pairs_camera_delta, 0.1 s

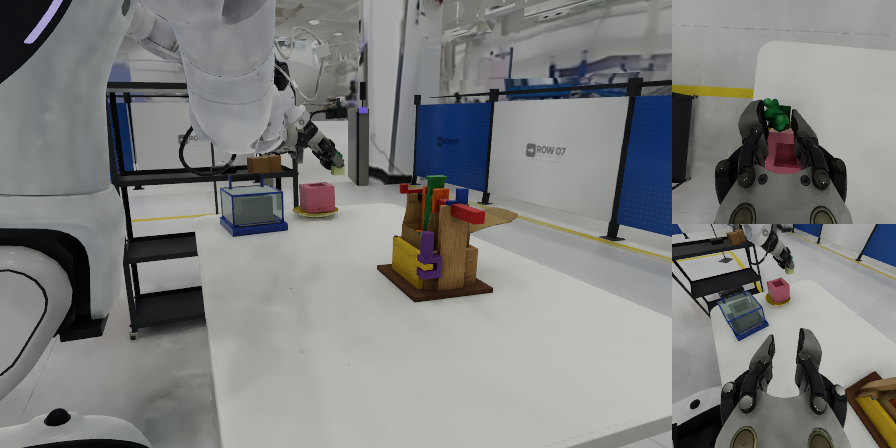R -82 -138 797, 17 2 98, 98 2 -18, 31. L 3 -168 1214, 67 60 43, 40 18 -90, 29. Camera 267, 0 -97 -24

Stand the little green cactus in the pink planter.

R: position x=+0 y=+0 z=+0 grip=+1 | L: position x=-21 y=+2 z=-15 rotation rx=+0.4 ry=+1.8 rz=-0.6 grip=-11
